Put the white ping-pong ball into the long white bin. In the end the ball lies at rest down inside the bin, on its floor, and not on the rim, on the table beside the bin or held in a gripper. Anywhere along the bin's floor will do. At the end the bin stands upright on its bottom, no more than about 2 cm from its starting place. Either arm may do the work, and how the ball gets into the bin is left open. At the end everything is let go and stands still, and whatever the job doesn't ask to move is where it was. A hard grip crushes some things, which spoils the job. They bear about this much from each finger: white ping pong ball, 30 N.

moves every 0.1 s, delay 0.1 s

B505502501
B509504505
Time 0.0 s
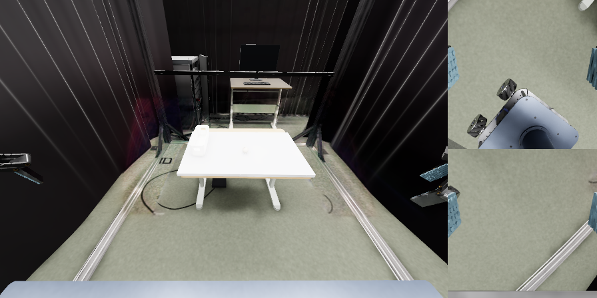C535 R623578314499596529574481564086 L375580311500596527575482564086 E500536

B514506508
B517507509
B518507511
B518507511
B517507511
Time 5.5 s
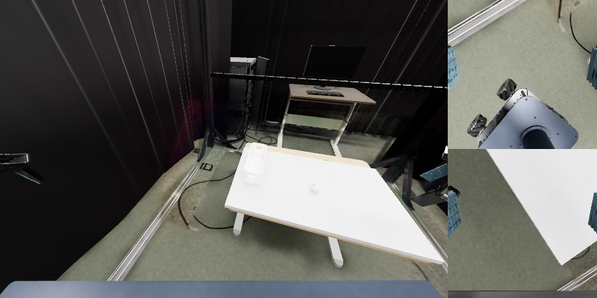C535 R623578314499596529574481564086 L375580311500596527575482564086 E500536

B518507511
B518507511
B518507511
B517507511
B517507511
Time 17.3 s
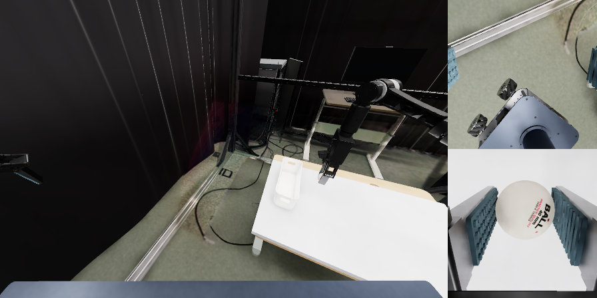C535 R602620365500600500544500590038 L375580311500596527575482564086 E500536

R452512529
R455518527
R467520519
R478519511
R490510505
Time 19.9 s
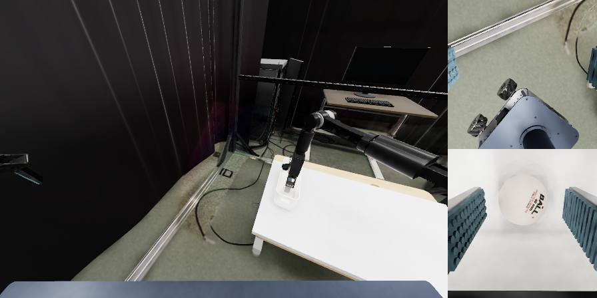C535 R581648378500600500543500590056 L375580311500596527575482564086 E500535

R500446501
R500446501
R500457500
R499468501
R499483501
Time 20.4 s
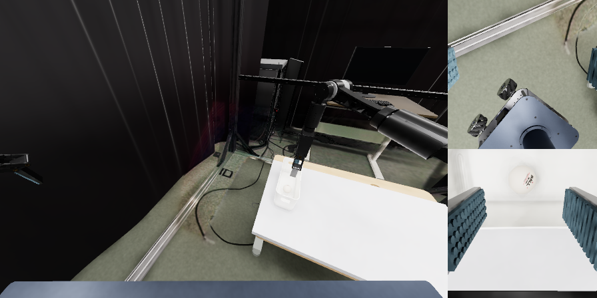C535 R581622378500600500544500590056 L375580311500596527575482564086 E500535

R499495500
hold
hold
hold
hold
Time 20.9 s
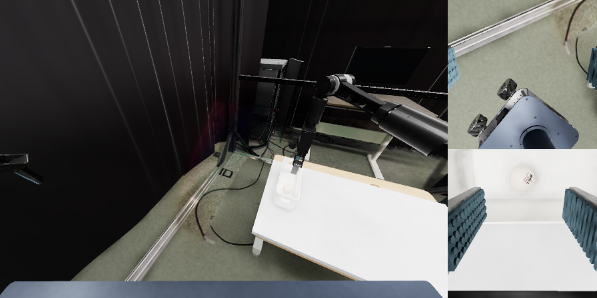C535 R581619378500600500544500590056 L375580311500596527575482564086 E500535

hold
hold
hold
hold
hold
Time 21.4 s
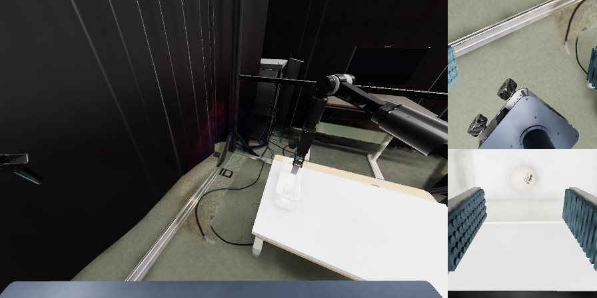C535 R581619378500600500544500590056 L375580311500596527575482564086 E500535

hold
hold
hold
hold
hold
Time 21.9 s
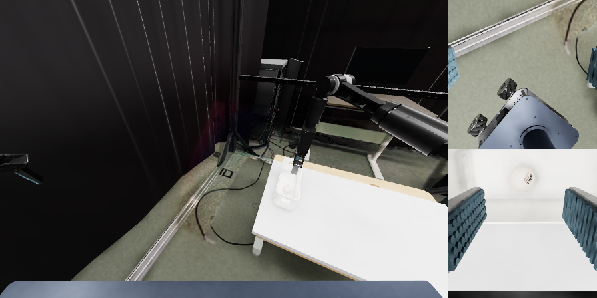C535 R581619378500600500544500590056 L375580311500596527575482564086 E500535

done
